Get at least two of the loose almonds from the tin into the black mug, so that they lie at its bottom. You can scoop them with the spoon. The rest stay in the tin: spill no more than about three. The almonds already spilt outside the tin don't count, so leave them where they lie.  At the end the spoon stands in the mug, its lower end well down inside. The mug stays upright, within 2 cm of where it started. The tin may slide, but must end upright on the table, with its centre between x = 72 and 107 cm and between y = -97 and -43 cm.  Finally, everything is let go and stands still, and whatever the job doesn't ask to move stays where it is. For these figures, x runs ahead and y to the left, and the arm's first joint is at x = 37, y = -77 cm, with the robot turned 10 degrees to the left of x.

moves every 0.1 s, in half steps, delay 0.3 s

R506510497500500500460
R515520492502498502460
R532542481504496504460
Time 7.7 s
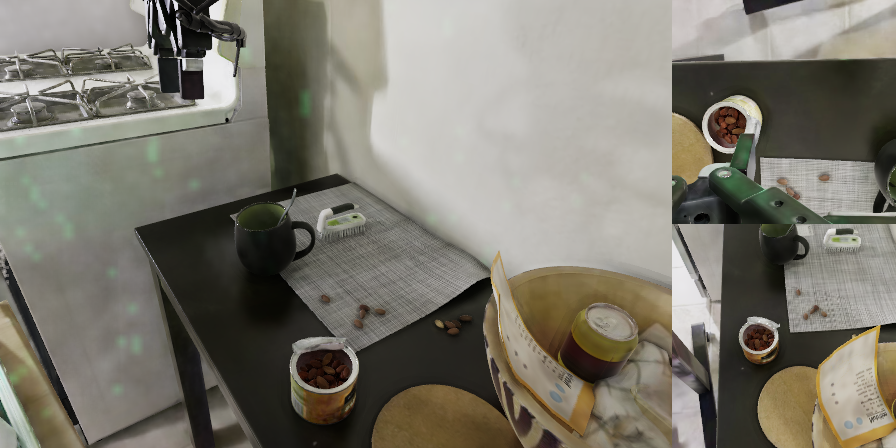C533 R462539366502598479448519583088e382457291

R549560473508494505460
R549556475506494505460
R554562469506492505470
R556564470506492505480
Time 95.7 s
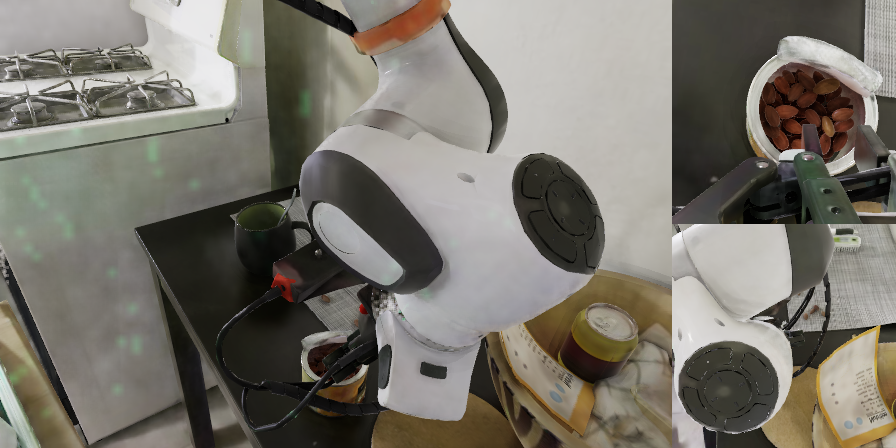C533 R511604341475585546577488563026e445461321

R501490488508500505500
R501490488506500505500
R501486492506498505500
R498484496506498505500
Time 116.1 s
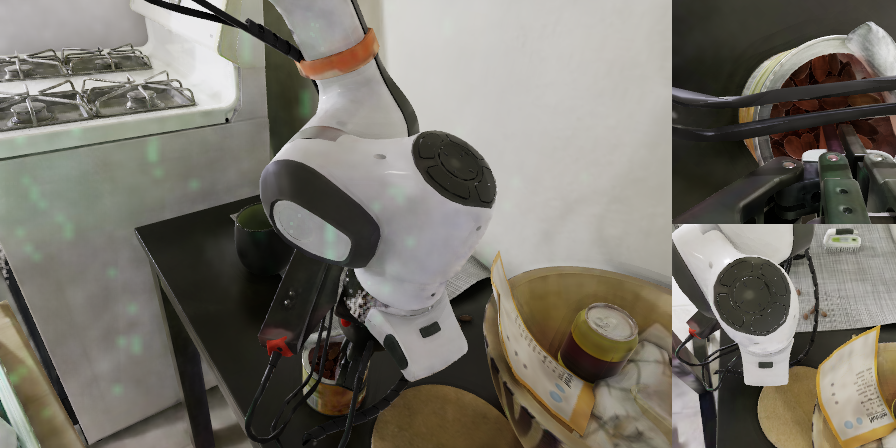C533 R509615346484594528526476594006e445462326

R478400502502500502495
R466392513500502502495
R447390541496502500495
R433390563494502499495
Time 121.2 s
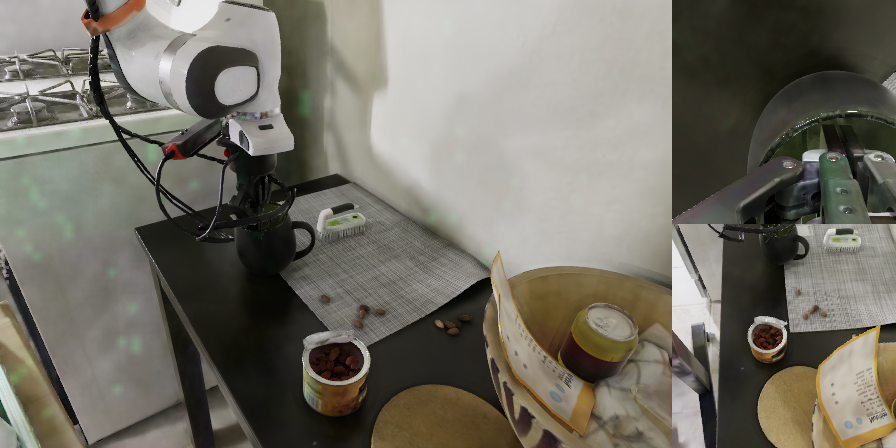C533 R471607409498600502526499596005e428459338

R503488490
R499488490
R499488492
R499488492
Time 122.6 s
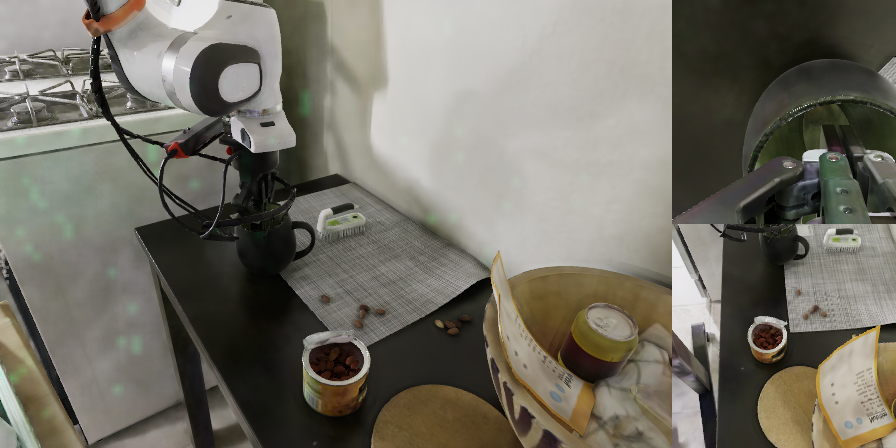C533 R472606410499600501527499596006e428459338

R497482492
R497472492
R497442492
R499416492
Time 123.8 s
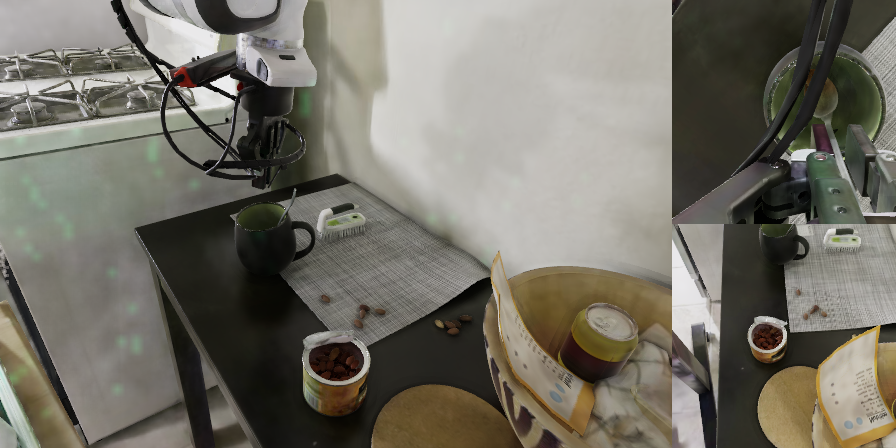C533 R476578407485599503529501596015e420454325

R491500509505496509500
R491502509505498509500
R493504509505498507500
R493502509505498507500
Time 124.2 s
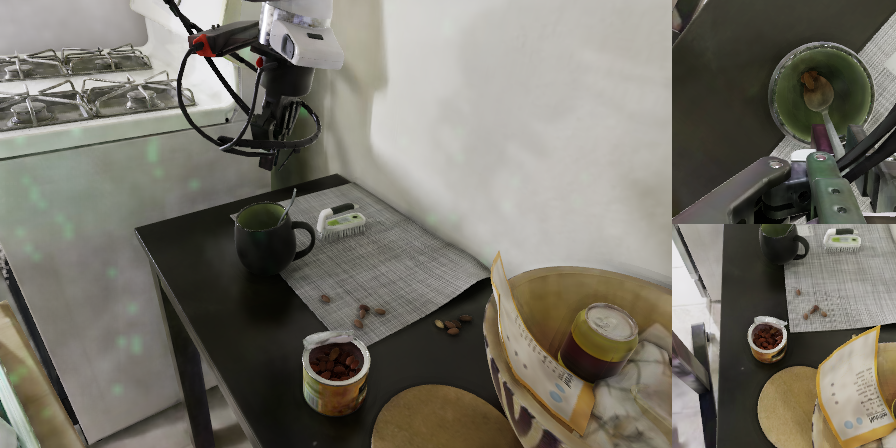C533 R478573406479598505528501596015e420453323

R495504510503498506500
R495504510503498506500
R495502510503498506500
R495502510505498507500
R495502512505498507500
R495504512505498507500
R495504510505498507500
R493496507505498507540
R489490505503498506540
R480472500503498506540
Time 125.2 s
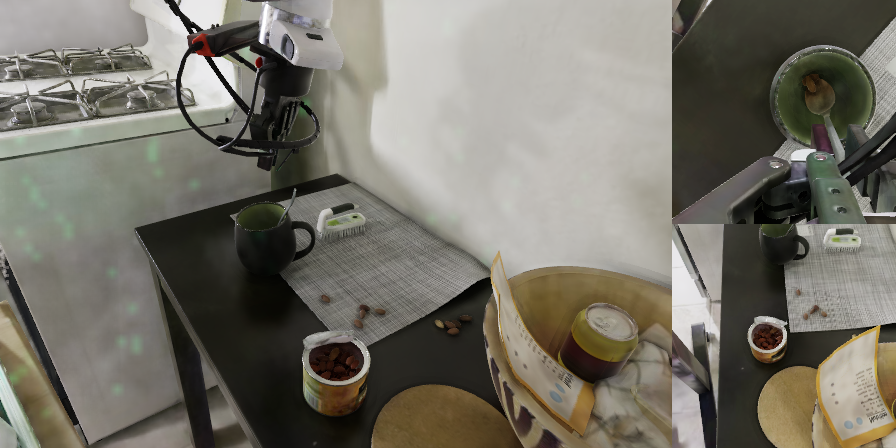C533 R477573406479598505528501596015e420453323

R473454493506498505540
R467440488506498505540
R461430484506500503540
R463440484506500503532
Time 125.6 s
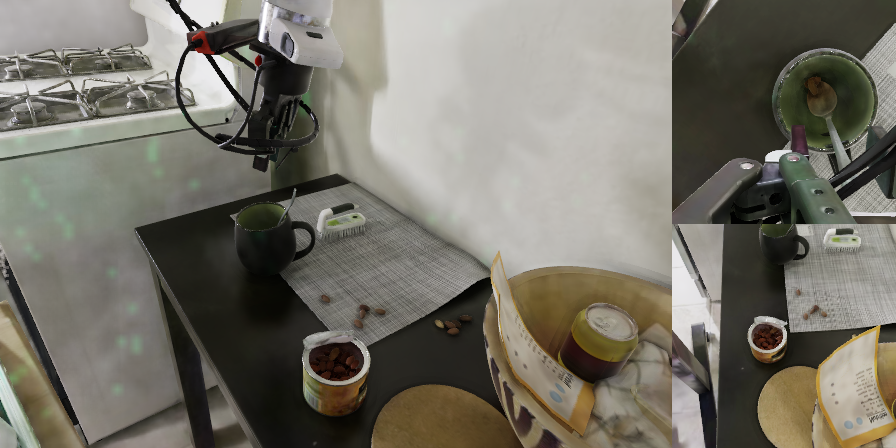C533 R476571405478597505528502596047e419453322

R467456486504502502522
R473478489504502502513
R477494493
R480502496
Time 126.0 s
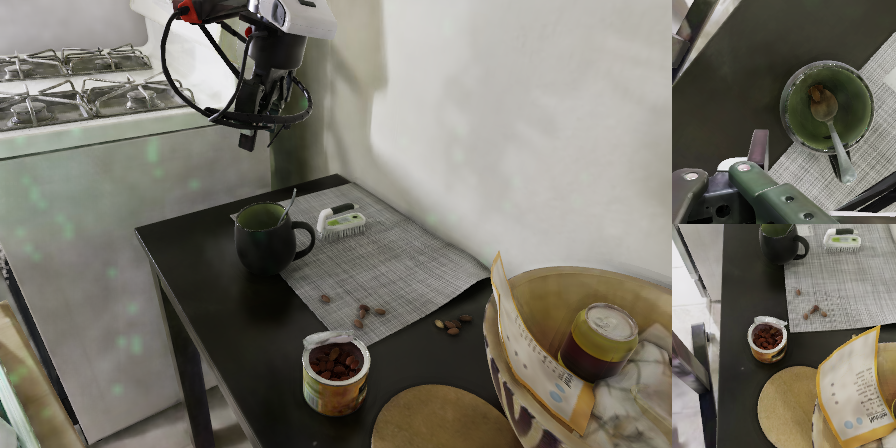C533 R474562404477597506527501596085e415452318

R482504498
R484504500
R486502503
R486502503
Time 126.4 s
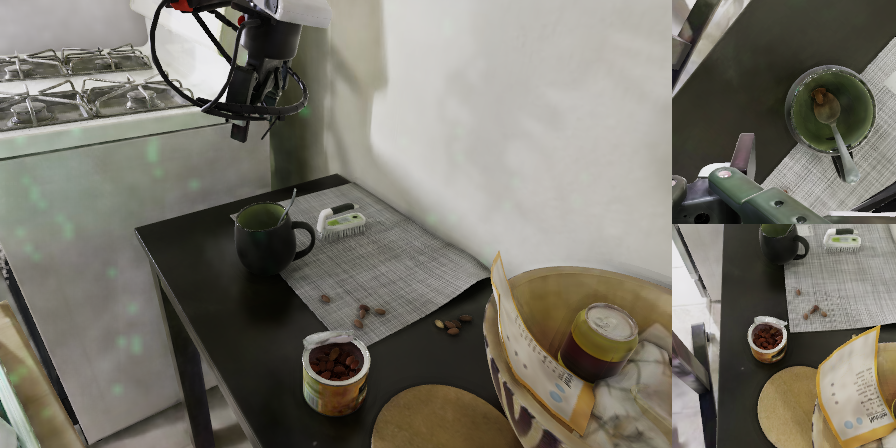C533 R473561403478597506527500596088e413451316

R486502503
R486502503
R486502503
R488502503
R492500501
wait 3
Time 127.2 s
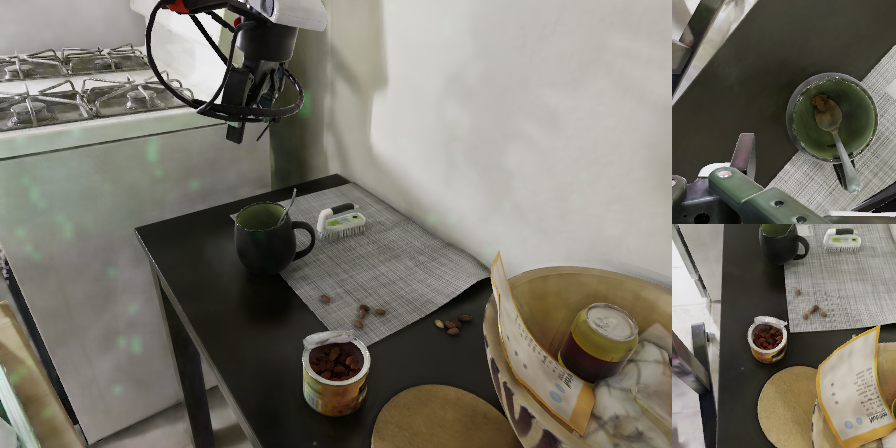C533 R471561403476597506527501596088e413451315

hold
hold
hold
hold
hold
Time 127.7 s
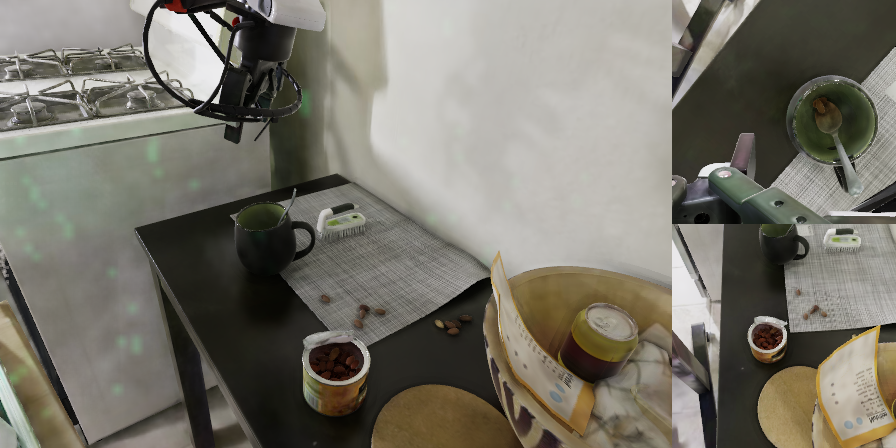C533 R471561403476597507528500596088e413451315

hold
hold
hold
hold
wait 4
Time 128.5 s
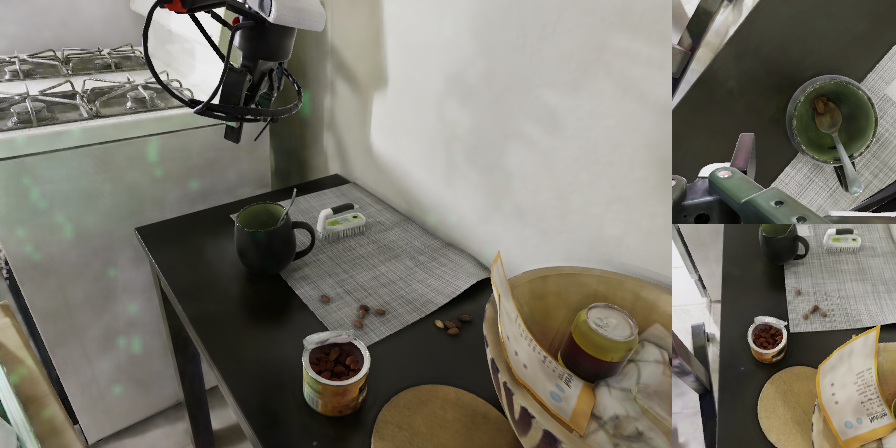C533 R471561403476597507528500596088e412451315

hold
hold
hold
hold
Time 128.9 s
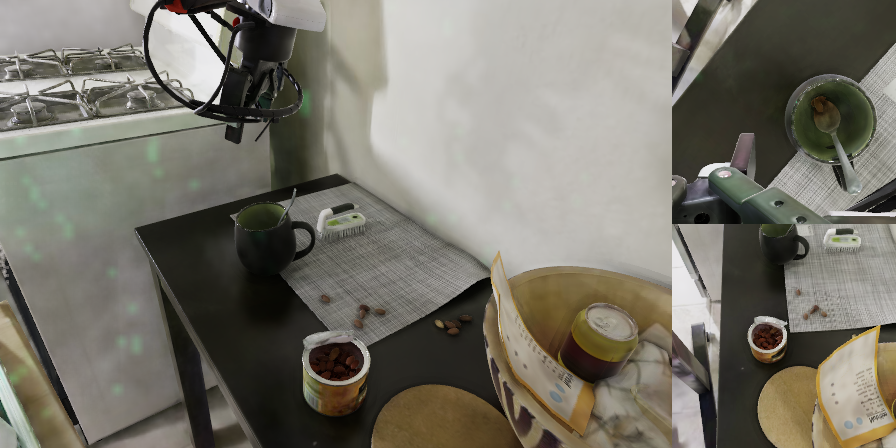C533 R471561403476597507528500596088e412451315

done
